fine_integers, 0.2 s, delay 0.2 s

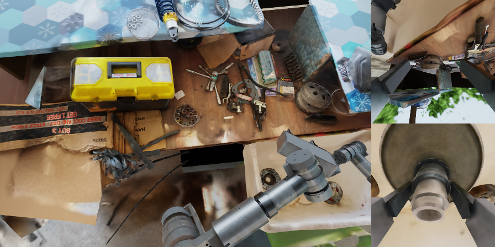R 554 -187 -296, -19 -1 -98, 4 -100 0, 51. L 644 34 124, 60 -30 -74, 45 89 0, 75. Camera 445 404 851, 31 3 -95, 4 -100 -2
55392,-18662,-29607,31173,681,-3018,5067,64450,3378,12359,5597,23492,-2140,7495

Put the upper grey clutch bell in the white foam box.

55518,-18577,-28890,31175,658,-3017,6392,64435,3360,12379,5596,23492,-2144,7544
